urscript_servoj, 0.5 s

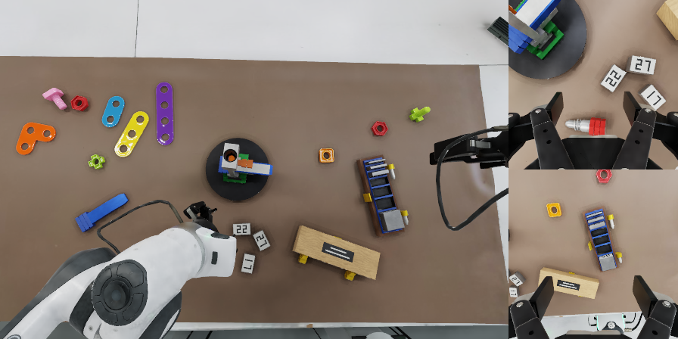R joints 5 -2 0 -96 0 94 10, 544 -358 333, 0 1 -100, -8 -100 -1, 88. L joints -46 -9 5 -139 -8 146 22, 424 74 130, 17 -24 -96, -80 -60 1, 74. Camera 459 9 765, 16 -2 -99, 0 -100 2
servoj([0.0787, -0.0403, -0.0066, -1.6734, 0.0006, 1.6354, 0.1765]) # right
rq_move(0) # right
servoj([-0.7995, -0.1534, 0.0816, -2.4181, -0.1449, 2.5400, 0.3836]) # left
rq_move(39) # left

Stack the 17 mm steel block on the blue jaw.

servoj([-0.6989, -0.3155, -0.2039, -2.6534, 0.1209, 2.6726, -0.3676]) # left
rq_move(38) # left
